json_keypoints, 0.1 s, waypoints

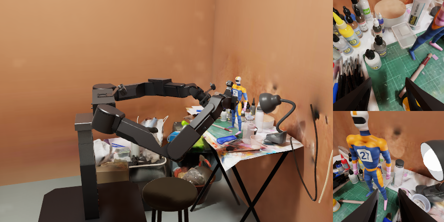R 779 -169 218, 78 58 -23, 60 -80 1, 30. L 756 79 106, 74 -20 -64, -27 -96 -2, 53. Base. Camera 86 -1721 771, 19 92 -34, 98 -21 0
{"right": {"points": [685.6, -238.6, 245.7, 764.4, -148.9, 217.8, 794.5, -189.4, 218.2]}, "left": {"points": [666.4, 102.2, 182.2, 746.0, 43.7, 105.0, 765.5, 113.6, 106.2]}, "base": [0.0, 0.0, 0.000]}

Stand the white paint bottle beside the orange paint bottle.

{"right": {"points": [685.6, -238.1, 246.1, 764.0, -147.8, 218.2, 795.0, -189.4, 218.7]}, "left": {"points": [682.2, 117.0, 169.7, 761.1, 56.8, 92.9, 781.9, 126.9, 94.2]}}
